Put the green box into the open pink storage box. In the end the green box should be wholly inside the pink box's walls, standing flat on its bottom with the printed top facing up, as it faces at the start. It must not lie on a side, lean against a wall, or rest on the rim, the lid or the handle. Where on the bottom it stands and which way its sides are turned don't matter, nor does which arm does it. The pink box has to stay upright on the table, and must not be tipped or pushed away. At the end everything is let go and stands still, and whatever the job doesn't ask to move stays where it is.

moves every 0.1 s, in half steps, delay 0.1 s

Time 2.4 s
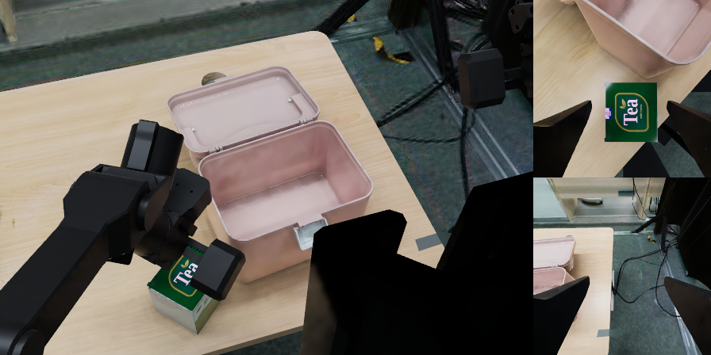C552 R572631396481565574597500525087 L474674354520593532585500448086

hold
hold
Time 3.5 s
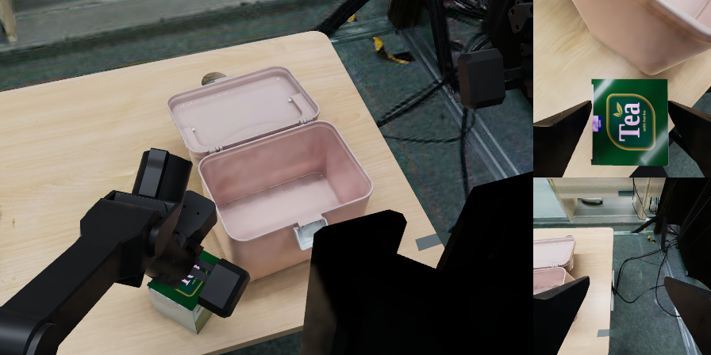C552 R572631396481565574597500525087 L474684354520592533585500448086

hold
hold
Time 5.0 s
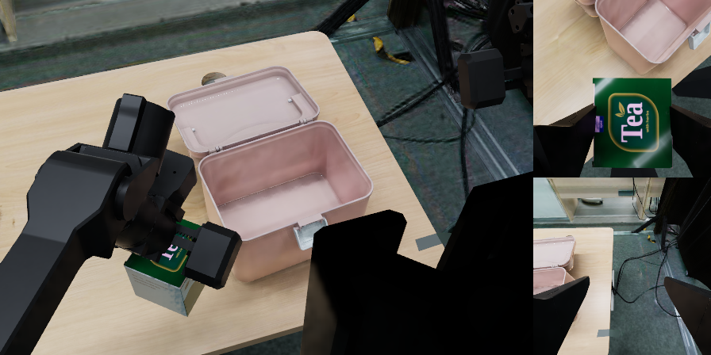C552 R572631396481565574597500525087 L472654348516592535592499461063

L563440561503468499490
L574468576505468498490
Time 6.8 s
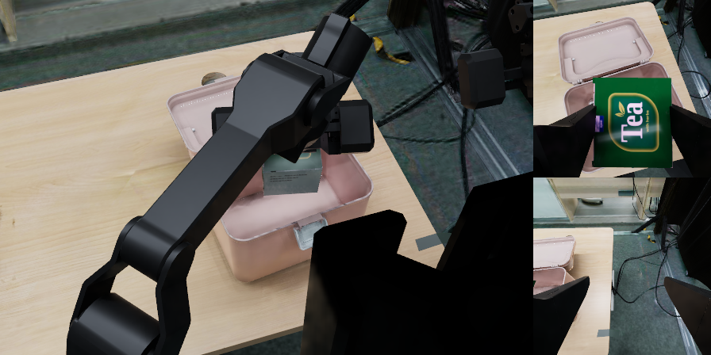C552 R572631396481565574597500525087 L506651384497583556600500506063

L502588510481500499490
L502582510483500499490
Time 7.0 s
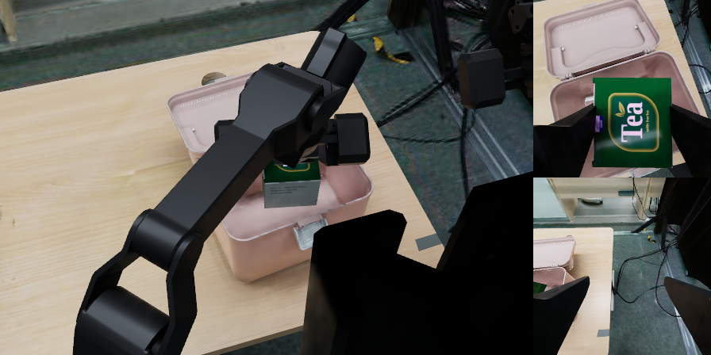C552 R572631396481565574597500525087 L506660385497587550600500506063

L502570510485500500490
L502566512484500498490
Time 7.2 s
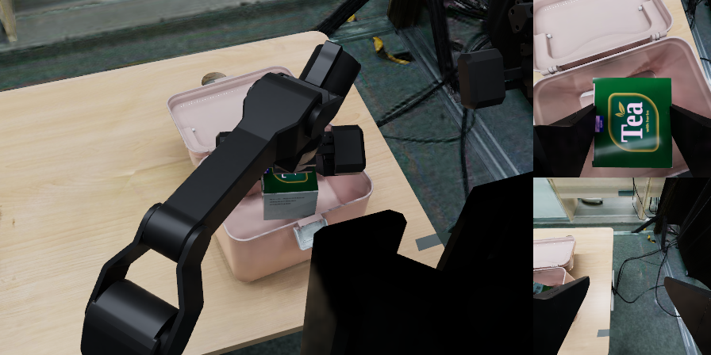C552 R572631396481565574597500525087 L506668386497589545600500506063

L499554513487500499490
L502548512492502499490
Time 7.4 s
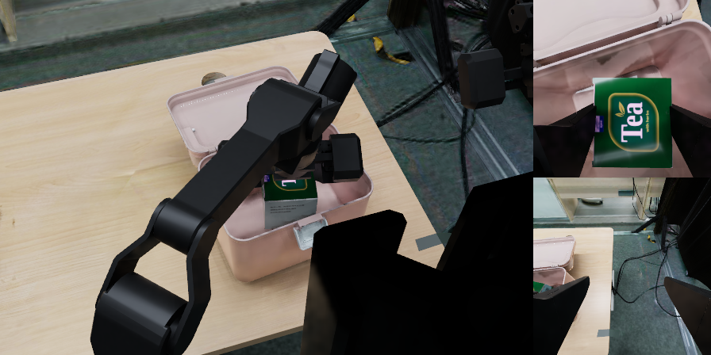C552 R572631396481565574597500525087 L506674387498591540600500507063

L501538507
L503532503
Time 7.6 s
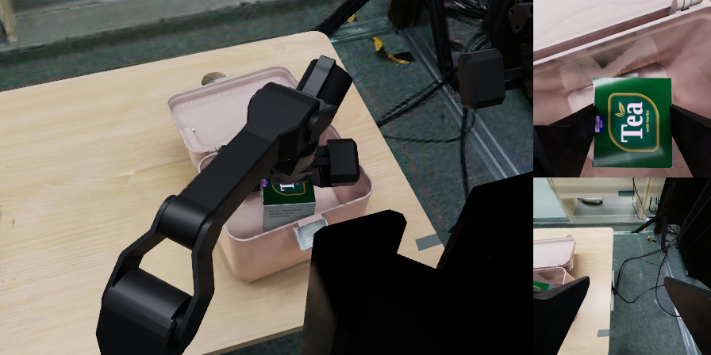C552 R572631396481565574597500525087 L506679388498592538600500506063

L500526500
L501518498
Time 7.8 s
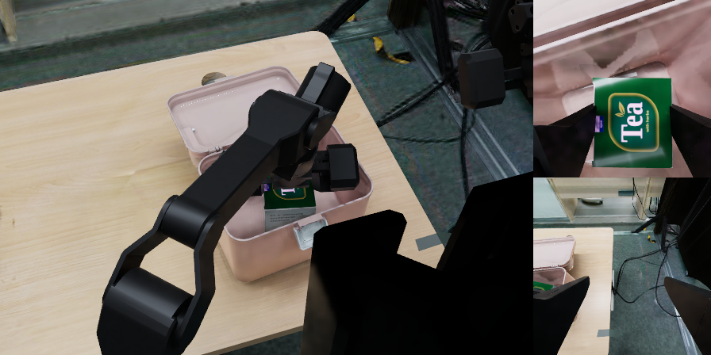C552 R572631396481565574597500525087 L506682389498592538600499506063

L501510498
hold
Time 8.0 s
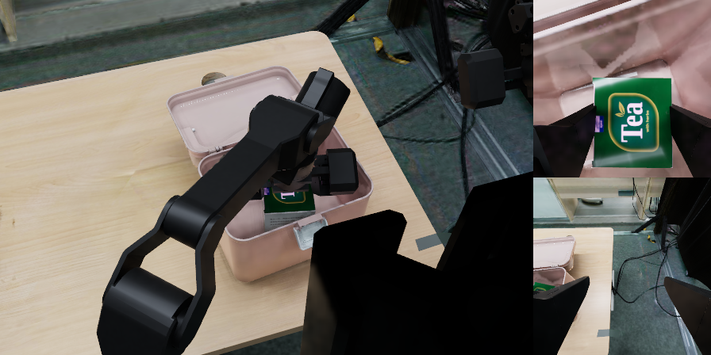C552 R572631396481565574597500525087 L506683389498593538600499506063

hold
hold
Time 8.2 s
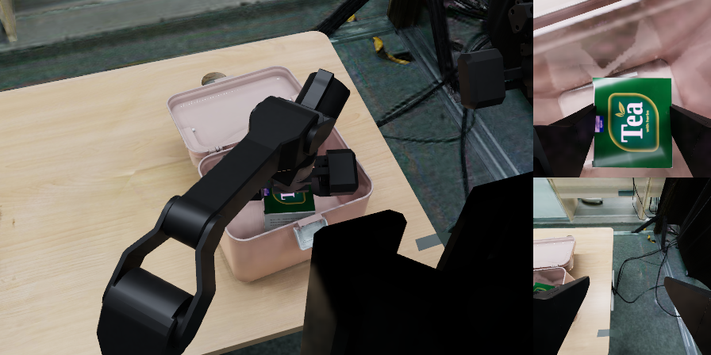C552 R572631396481565574597500525087 L506683388498593538600499506063

L498500499498500499524
L500498500498500499524
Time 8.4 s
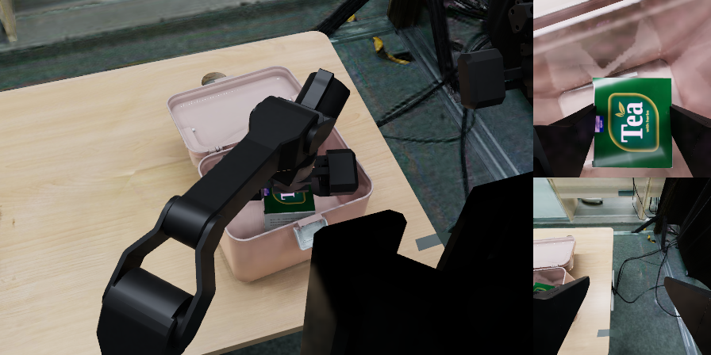C552 R572631396481565574597500525087 L506683388498593538600499506066

L500498500500500500516
hold
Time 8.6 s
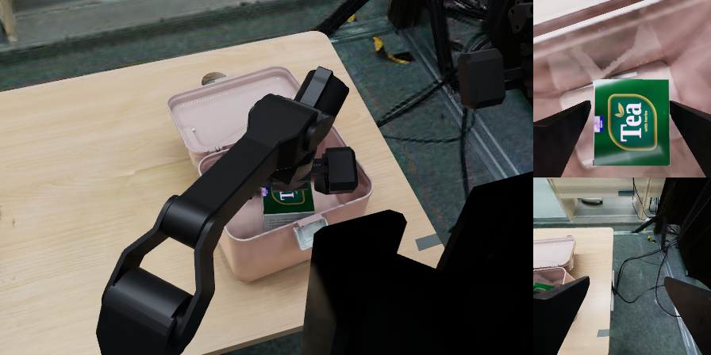C552 R572631396481565574597500525087 L506683389499593538600499506087

L499482497
L499456497
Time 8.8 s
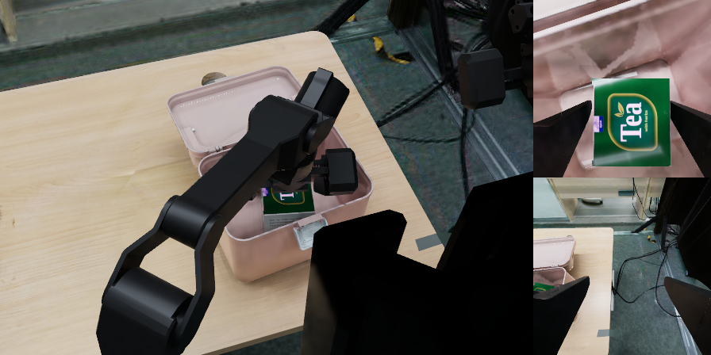C552 R572631396481565574597500525087 L506683388498593538600499506086

L491432481504500500500
L482420464510500502500
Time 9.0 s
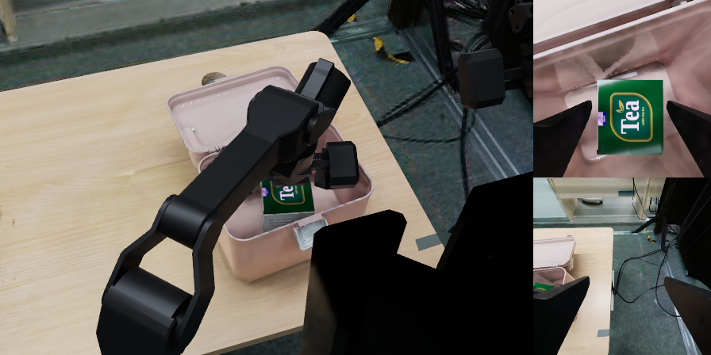C552 R572631396481565574597500525087 L506678388499592538600499506086

L475418451513500501500
L471418445514500502500
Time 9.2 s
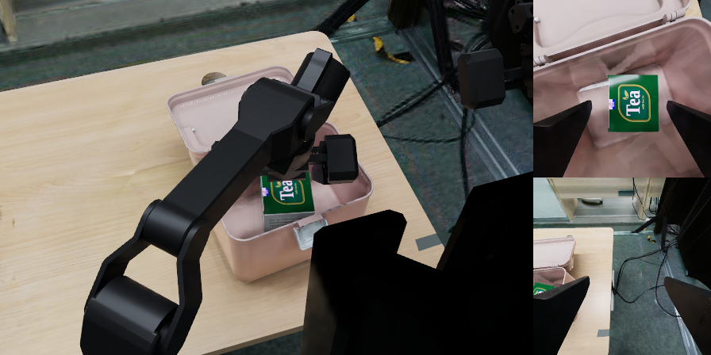C552 R572631396481565574597500525087 L504669384498591542600499506086

L472426447514500502500
L474432452513498501500
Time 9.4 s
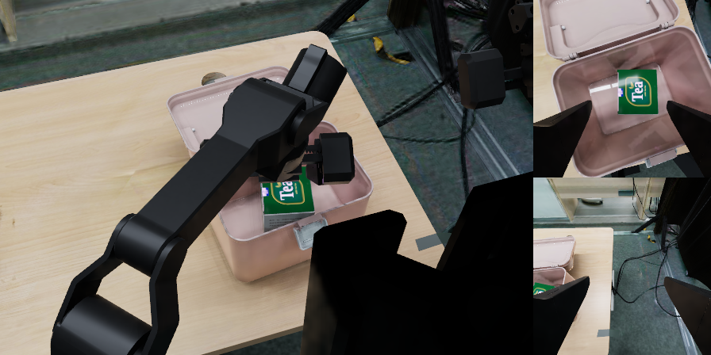C552 R572631396481565574597500525087 L501661378498589546600500505086

L480444459511500500500
L482452464509500499500
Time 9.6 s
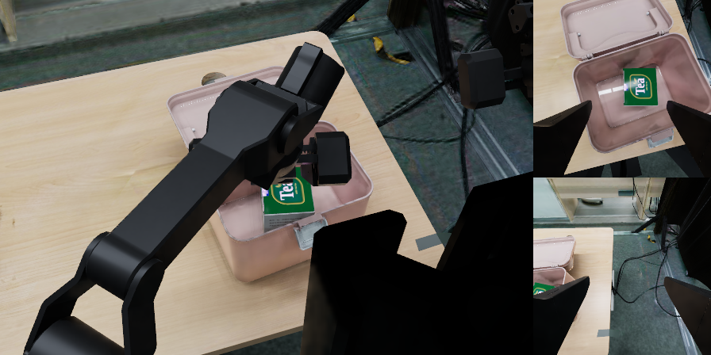C552 R572631396481565574597500525087 L499654374498586550600499506086

L491472481
L498490495
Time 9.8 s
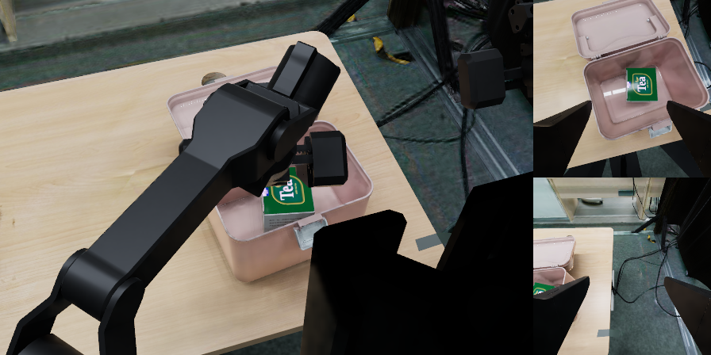C552 R572631396481565574597500525087 L497650371498585553600499506086

hold
hold
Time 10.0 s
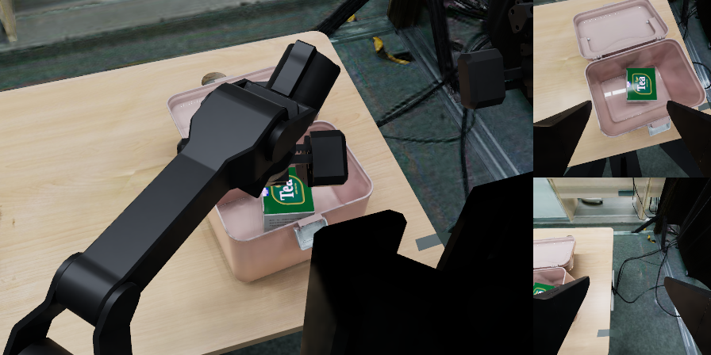C552 R572631396481565574597500525087 L497649371498585553600499506086

hold
hold
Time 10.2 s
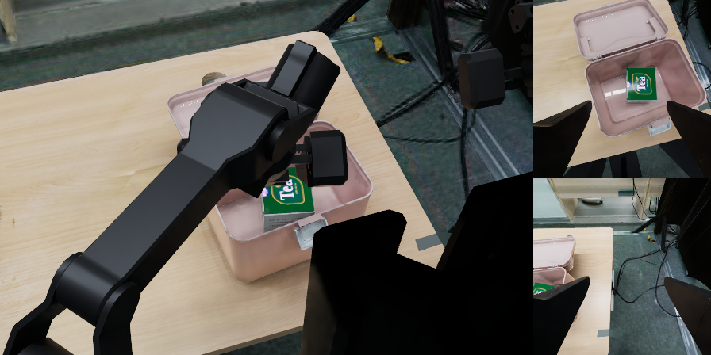C552 R572631396481565574597500525087 L497649371498585553600499506086

hold
hold
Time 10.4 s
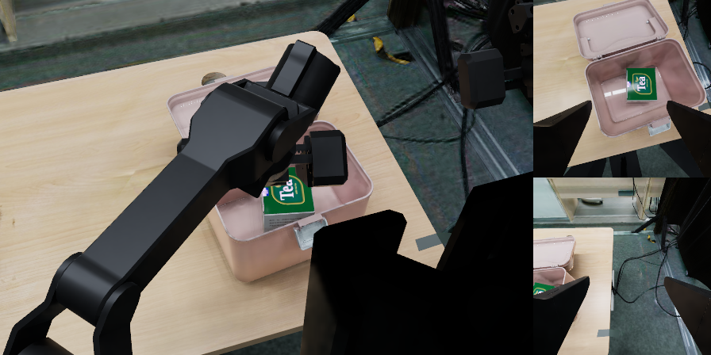C552 R572631396481565574597500525087 L497649371498585553600499506086

hold
hold
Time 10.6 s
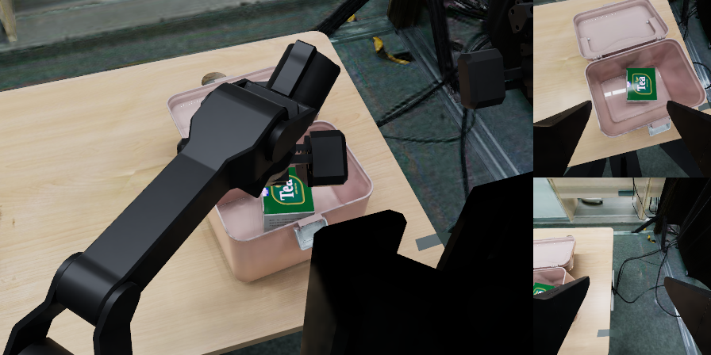C552 R572631396481565574597500525087 L497649371498585553600499506086

hold
hold
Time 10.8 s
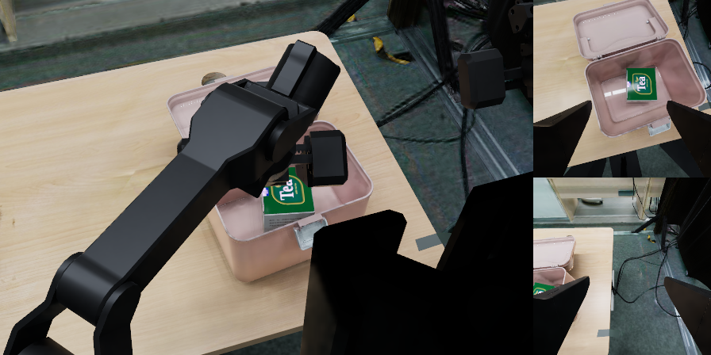C552 R572631396481565574597500525087 L497649371498585553600499506086

hold
hold
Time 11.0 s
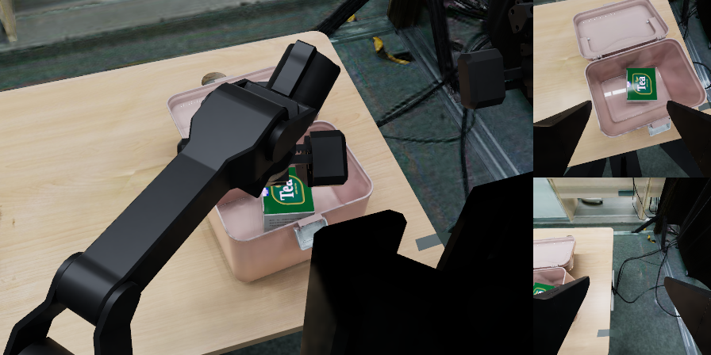C552 R572631396481565574597500525087 L497649371498585553600499506086

done
